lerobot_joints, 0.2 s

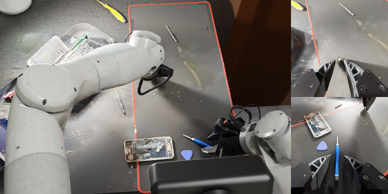R joints -103 -63 87 -120 -25 45 68, 329 -131 19, 30 49 -82, 85 -53 0, 36. L joints 7 -79 26 -57 -127 32 29, 581 19 20, 39 -14 -91, -33 -95 0, 24. Camera -38 73 910, 52 -3 -86, -6 -100 0
{"right_j1.pos": -102.9, "right_j2.pos": -63.1, "right_j3.pos": 86.7, "right_j4.pos": -120.5, "right_j5.pos": -25.3, "right_j6.pos": 45.2, "right_j7.pos": 67.6, "right_grip.pos": 45, "left_j1.pos": 6.9, "left_j2.pos": -79.4, "left_j3.pos": 25.6, "left_j4.pos": -57.1, "left_j5.pos": -127.0, "left_j6.pos": 32.4, "left_j7.pos": 29.5, "left_grip.pos": 30}

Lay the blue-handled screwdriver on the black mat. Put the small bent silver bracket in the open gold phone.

{"right_j1.pos": -103.2, "right_j2.pos": -63.4, "right_j3.pos": 86.6, "right_j4.pos": -120.0, "right_j5.pos": -25.3, "right_j6.pos": 44.7, "right_j7.pos": 67.1, "right_grip.pos": 44, "left_j1.pos": 7.4, "left_j2.pos": -79.6, "left_j3.pos": 25.8, "left_j4.pos": -56.4, "left_j5.pos": -126.6, "left_j6.pos": 32.0, "left_j7.pos": 29.1, "left_grip.pos": 32}
